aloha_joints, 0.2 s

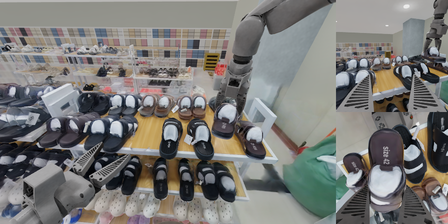R joints 74 -31 -154 -97 18 22 55, 430 -250 180, 21 -12 -97, 49 87 0, 89. L joints 158 33 -25 -146 -29 -22 -7, 204 205 160, 91 -40 -10, -40 -92 0, 105. Base. Camera -100 26 515, 84 0 -55, 0 -100 0
[2.750, 0.568, -0.442, -2.554, -0.514, -0.386, -0.121, 0.87, 1.296, -0.542, -2.692, -1.684, 0.307, 0.380, 0.966, 0.74, 0.000, 0.000, 0.000]

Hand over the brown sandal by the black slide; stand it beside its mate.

[2.741, 0.542, -0.442, -2.554, -0.514, -0.379, -0.146, 0.88, 1.296, -0.542, -2.692, -1.684, 0.307, 0.380, 0.966, 0.41, 0.000, 0.000, 0.000]
